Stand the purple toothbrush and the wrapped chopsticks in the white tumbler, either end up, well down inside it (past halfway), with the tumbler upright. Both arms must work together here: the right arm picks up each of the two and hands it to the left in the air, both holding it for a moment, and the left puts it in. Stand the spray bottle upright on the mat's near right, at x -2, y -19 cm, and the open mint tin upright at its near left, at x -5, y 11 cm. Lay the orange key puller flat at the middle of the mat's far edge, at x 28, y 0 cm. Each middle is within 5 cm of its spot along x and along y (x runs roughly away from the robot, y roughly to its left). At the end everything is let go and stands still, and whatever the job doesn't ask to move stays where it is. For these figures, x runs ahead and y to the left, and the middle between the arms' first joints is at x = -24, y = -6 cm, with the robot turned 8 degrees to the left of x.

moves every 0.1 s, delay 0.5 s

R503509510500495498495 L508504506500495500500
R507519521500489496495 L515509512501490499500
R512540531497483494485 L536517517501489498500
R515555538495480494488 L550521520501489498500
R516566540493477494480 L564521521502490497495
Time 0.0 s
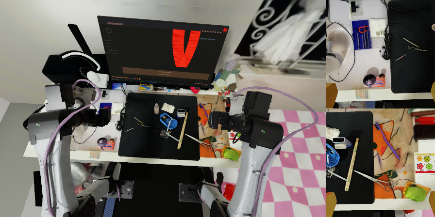C566 R562650306500589545600501497094 L429647312507589545600496493094

R517569542493476494486 L570522523503490497495
R518568543494476493479 L571526523501490497495
R519567543494476493486 L572529522500491498500
R518568539493478494481 L571531521499491498500
R518571535493479494488 L572530520500492498500
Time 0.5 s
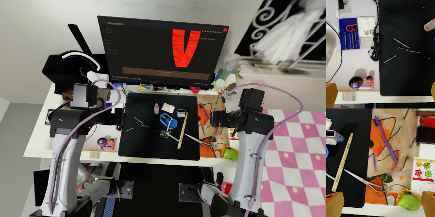C566 R567670315498594534599496516069 L450656316507590542600494494092

R514568529495484495488 L571527519500493499494
R512563524497489496494 L571524517500493499494
R506553514499494498500 L570524516500494500495
R502546506500497499500 L569526515499495500500
R499533498499498501500 L566527515499496501500
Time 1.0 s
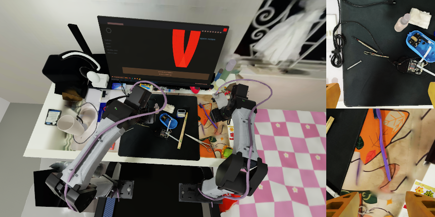C566 R571697328495598521591496540041 L478670321506593535600495495089

R497524494497499501500 L562528515498496502500
R498514496 L548529515498497503500
R497509496 L534531514497498504500
R498508495 L515526512497498505500
R498508494497500501500 L505520511498498504500
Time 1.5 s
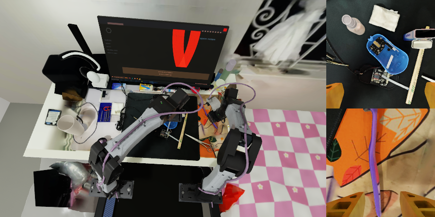C566 R573719332496599517588496548035 L508683327507594532600494496082

R498508494497500501500 L498511506499498504500
R498508493497500502500 L497505502499499503500
R498507494497500501500 L497502502
R498505495 L496502502
R498502497 L496504501499499503500
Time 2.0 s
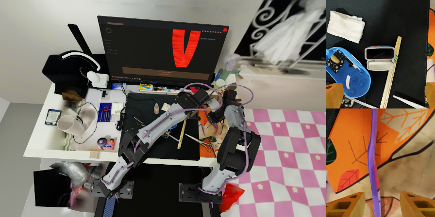C566 R574720333496598517587495548035 L525695334506595529600495496082

R499500498 L495505501499499503500
L496504501500499503500
L496503501
L497501501
L498500502
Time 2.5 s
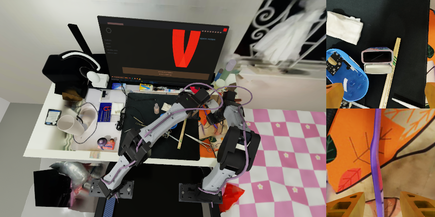C566 R573722332495599515587497548035 L525694334506595529600495496082

hold
hold
hold
hold
hold
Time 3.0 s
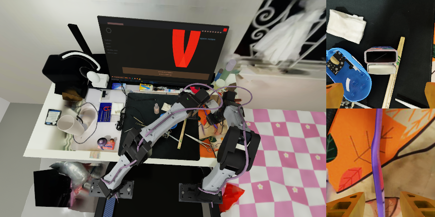C566 R573722331495599515587497548035 L524695334503596529600498497082

R503503500 L503507507501500498494
R505507500499501501500 L506514514502501496494
R504511499498501501500 L506528519502501496492
R502514498497500502500 L505541519501502498495
R501514498497500501500 L504546515499503500492
R500512499498500501500 L504544512499503500494
R500511499498500501494 L503532507499503499494
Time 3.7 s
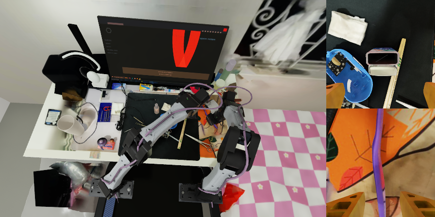C566 R573722331495599514587497548035 L524695336504595530600497498077

R500511499498500501494 L502522503499503499500
R500509500498500501491 L503512501499503499465
R501508500499500501493 L504508499499503499466
R501508500499500501473 L503507497498503499482
R500508500499500501476 L503507497498503499490
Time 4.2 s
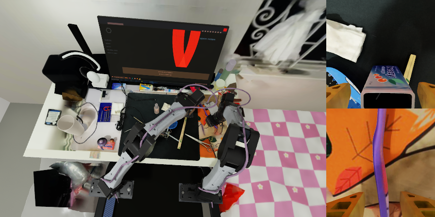C566 R573727329494599510588501548033 L522710341502595530600498499066

R501504500500500500492 L502501496499503499490
R501500501500500500492 L501495496499503499490
R501495501501500500492 L498488493498502500490
R501490502 L495482490496502501490
R500485500 L495466490497502500490
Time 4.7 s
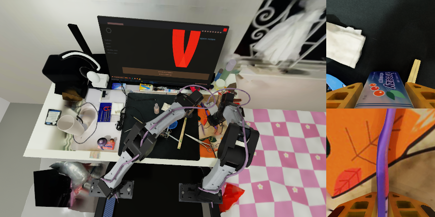C566 R573727330494599510588501548009 L522712342502595530600498499042

R499480497499499500492 L497451492499503498490
R496466499500499501492 L495441494503506494490
R494452501502499502492 L491436492506508492490
R486439510510499504492 L473444481506512492490
R477431516517499506492 L461453473507514492490
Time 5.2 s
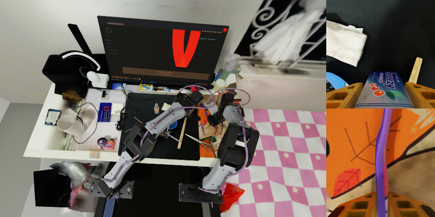C566 R573727329493599509588502548009 L521709341500596528600500498042

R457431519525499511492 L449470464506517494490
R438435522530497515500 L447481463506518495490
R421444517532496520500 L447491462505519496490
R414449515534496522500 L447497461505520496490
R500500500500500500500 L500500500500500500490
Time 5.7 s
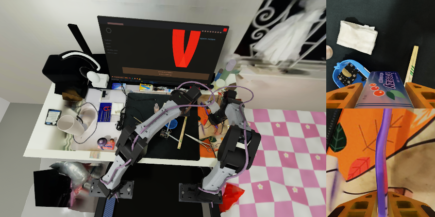C566 R572716329491599511588503548000 L513696335505595530600498491042

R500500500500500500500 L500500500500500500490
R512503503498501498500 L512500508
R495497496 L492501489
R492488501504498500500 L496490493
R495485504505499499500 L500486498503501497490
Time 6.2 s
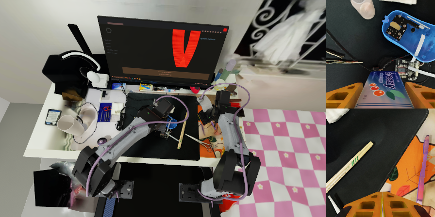C566 R547700330473590535584504555000 L487696319506596527597500477042

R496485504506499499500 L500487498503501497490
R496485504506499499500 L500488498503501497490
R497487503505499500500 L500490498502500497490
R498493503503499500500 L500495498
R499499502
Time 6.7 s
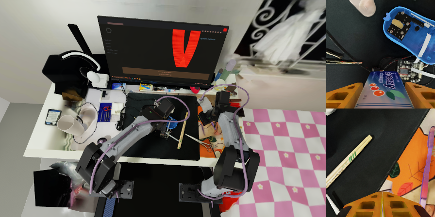C566 R552705329476593529585506552000 L491699321505596526597501477042

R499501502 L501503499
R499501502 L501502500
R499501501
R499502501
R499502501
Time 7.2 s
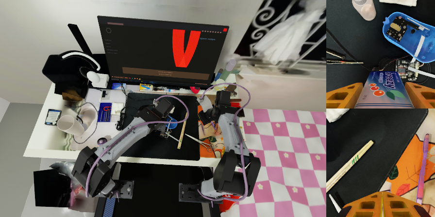C566 R551701330477591533585503553000 L491695321507595529597500477042

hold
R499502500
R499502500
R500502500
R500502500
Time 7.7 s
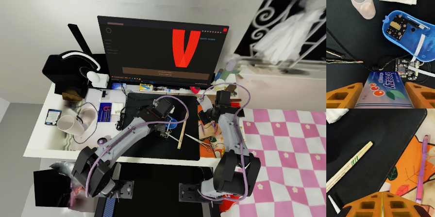C566 R551701330477591534585502553000 L491695320507596528597499477042

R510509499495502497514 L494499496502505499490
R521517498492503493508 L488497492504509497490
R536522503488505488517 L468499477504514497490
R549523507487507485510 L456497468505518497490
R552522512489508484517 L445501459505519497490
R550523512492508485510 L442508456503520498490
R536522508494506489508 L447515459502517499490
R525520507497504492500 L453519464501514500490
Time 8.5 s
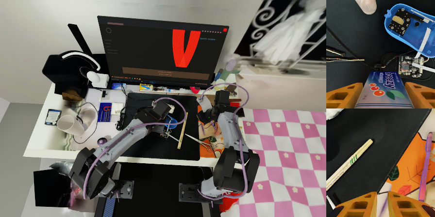C566 R553706331478594528585504553012 L486698317509596527596499473042

R517513504499503495500 L468520473500509500490
R513509502500502496500 L477520480499504501490
R511504500500502497500 L491512489499503500490
R510504498499502497500 L499505496500503499490
R510504496498502497500 L502499501501503499490
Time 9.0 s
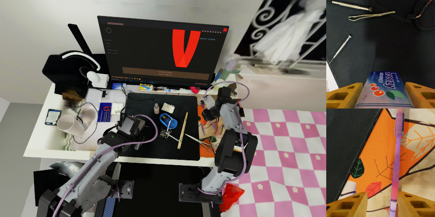C566 R565717336492598519588499547032 L461702300515595528592498460042

R510504495498502497500 L503498501502502499490
R510504495498502497500 L502498501
R510504495498502498500 L502498501
R508504495497502498500 L502499500
R505504496
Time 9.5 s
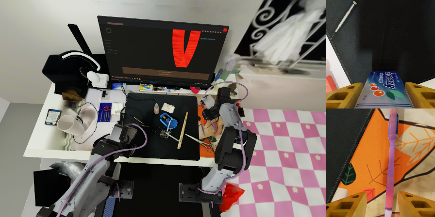C566 R566718337492598521588497547032 L455708295514596525591498458042

R502502497
R500500498
R499499498
R499499499
hold
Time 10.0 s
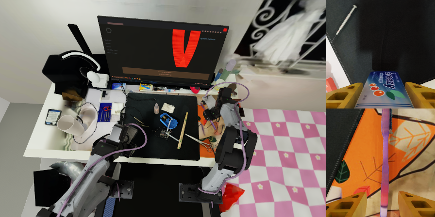C566 R569720337495598519589496545032 L456707295515595527590498457042

hold
hold
hold
R500498501
R500498501
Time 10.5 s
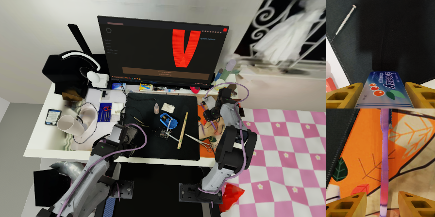C566 R569720336495598518589496545032 L456707295515595527590498457042

R500498501
R504504499500501501495 L501504502
R507509497498502501495 L502508505499499501490
R507514495497502501500 L503514506
R503519495495501502500 L502518507498499502490
R500517496496500502500 L501517504498499502490
R499514497497500501500 L500513503
R499509498 L499509501499498502490
R499508498498500501500 L497510497497498502490
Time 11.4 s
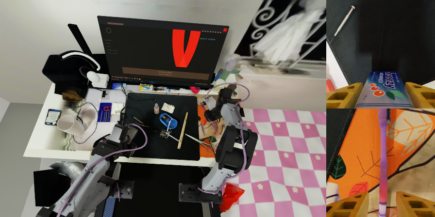C566 R570722335495599516590498543027 L457710295515596525590498456042

R499509498 L495507494496498503531
R499510498 L494505492495498503531
R499507499 L493495487493499503521
R499505499 L493485484492499502500
R500504500 L496465489492502500500
